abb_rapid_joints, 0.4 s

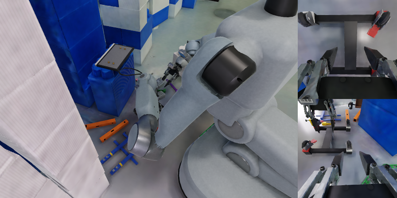R joints -23 50 -41 60 26 18 -52, 457 -94 149, 4 81 -59, 100 0 7, 38. L joints 47 -63 16 -88 35 35 68, 357 56 87, 0 -26 -97, -100 0 0, 61. Camera -143 566 1000, 50 -44 -75, -66 -75 0
T_ROB_R: MoveAbsJ [-23.3,49.7,-41.3,60.1,26.2,18.0,-51.9], vmax, fine, tool0;
T_ROB_R: g_MoveTo 37.7;
T_ROB_L: MoveAbsJ [46.7,-63.5,15.5,-87.9,35.2,34.9,67.9], vmax, fine, tool0;
T_ROB_L: g_MoveTo 61.0;

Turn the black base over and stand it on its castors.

T_ROB_R: MoveAbsJ [-23.4,49.7,-41.3,60.2,26.2,18.0,-52.0], vmax, fine, tool0;
T_ROB_R: g_MoveTo 38.1;
T_ROB_L: MoveAbsJ [46.8,-64.1,15.7,-86.7,35.3,34.5,67.1], vmax, fine, tool0;
T_ROB_L: g_MoveTo 62.4;
